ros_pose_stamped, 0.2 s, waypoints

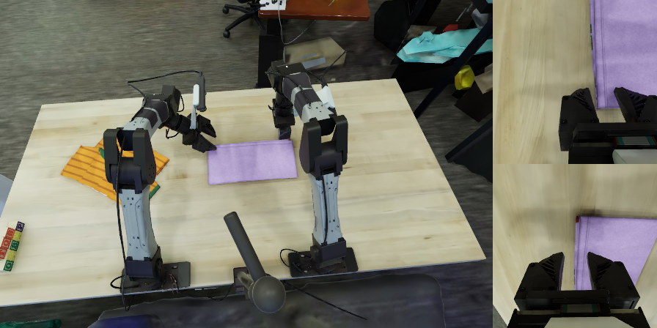R 447 -176 63, 3 -3 -100, -100 -1 -3, 38. L 444 60 49, -1 -69 -72, -100 1 1, 40. Camera -112 -20 851, 48 -3 -87, -8 -100 -1
right_pose: {position: {x: 0.4472, y: -0.1755, z: 0.0630}, orientation: {x: 0.711, y: -0.703, z: 0.022, w: 0.000}}
right_gripper: {position: 0.0384}
left_pose: {position: {x: 0.4436, y: 0.0602, z: 0.0493}, orientation: {x: 0.654, y: -0.658, z: 0.261, w: 0.268}}
left_gripper: {position: 0.0401}

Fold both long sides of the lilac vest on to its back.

right_pose: {position: {x: 0.4387, y: -0.1763, z: 0.0502}, orientation: {x: 0.705, y: -0.709, z: -0.005, w: 0.004}}
right_gripper: {position: 0.0386}
left_pose: {position: {x: 0.4437, y: 0.0599, z: 0.0489}, orientation: {x: 0.653, y: -0.655, z: 0.265, w: 0.274}}
left_gripper: {position: 0.0392}
